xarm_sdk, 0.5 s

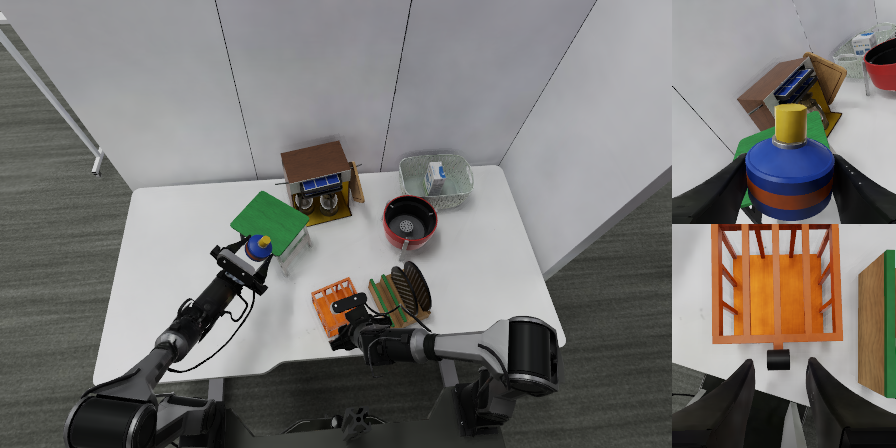R 169 -37 97, 42 14 -90, 34 -94 2, 36. L 328 175 218, 83 -49 -26, -55 -71 -43, 58. Camera -97 25 1035, 51 -4 -86, -6 -100 0
right.set_servo_cartesian([169.3, -37.1, 97.0, 179.0, -26.3, 20.2])
right.set_gripper_position(307)
left.set_servo_cartesian([328.1, 174.9, 218.4, -121.0, -59.8, -92.9])
left.set_gripper_position(492)

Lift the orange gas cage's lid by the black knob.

right.set_servo_cartesian([176.9, -34.2, 77.7, 179.9, -26.3, 20.2])
right.set_gripper_position(311)
left.set_servo_cartesian([328.0, 174.7, 218.4, -121.0, -59.8, -93.0])
left.set_gripper_position(147)
